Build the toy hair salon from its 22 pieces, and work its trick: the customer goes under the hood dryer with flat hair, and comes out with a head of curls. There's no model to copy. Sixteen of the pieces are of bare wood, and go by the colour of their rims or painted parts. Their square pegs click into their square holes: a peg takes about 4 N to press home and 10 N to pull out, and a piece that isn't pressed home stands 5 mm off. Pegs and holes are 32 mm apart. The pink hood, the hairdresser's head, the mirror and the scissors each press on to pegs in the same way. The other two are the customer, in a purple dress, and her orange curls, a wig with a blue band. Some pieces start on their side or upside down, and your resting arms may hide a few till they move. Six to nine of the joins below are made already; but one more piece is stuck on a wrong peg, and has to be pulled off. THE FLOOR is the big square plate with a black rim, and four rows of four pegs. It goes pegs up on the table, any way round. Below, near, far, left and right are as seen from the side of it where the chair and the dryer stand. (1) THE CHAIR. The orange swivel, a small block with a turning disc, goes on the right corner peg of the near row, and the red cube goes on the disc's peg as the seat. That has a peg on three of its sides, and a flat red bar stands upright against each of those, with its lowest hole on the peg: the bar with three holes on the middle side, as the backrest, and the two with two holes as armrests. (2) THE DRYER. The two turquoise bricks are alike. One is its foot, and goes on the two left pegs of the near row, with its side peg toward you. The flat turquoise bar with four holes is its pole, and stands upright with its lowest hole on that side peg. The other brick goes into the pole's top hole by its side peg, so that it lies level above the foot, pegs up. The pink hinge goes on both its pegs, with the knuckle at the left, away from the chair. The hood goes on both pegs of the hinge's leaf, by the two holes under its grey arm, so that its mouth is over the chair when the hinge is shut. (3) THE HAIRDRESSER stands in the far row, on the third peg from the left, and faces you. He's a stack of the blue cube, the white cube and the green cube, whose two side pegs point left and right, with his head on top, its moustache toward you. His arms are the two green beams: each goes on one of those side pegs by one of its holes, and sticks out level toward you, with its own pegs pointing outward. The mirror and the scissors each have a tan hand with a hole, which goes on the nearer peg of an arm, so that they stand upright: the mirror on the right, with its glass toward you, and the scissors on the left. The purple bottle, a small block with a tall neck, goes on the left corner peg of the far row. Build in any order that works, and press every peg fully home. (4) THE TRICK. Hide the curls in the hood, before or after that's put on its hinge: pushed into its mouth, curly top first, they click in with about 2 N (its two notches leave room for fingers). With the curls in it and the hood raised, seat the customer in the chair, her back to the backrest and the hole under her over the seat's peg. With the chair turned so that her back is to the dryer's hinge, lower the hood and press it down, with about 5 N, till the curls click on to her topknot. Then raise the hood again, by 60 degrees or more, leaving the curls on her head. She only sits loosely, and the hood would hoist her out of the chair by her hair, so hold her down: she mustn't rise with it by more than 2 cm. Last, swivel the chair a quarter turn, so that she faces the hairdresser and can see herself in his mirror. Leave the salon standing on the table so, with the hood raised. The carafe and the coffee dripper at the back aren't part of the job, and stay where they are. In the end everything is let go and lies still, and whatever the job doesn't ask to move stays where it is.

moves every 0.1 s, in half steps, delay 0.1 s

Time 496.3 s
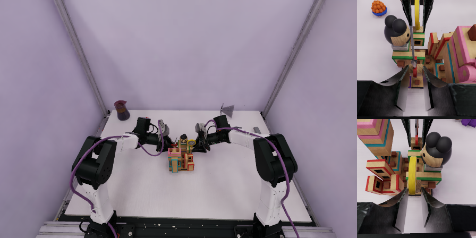C545 R518680373407536498499502600023 L497677373597525501501500400024

R500508500 L512506500
R500508500 L512504500
R500508500 L512504500
R500508500 L512504500
R500508500 L512504500
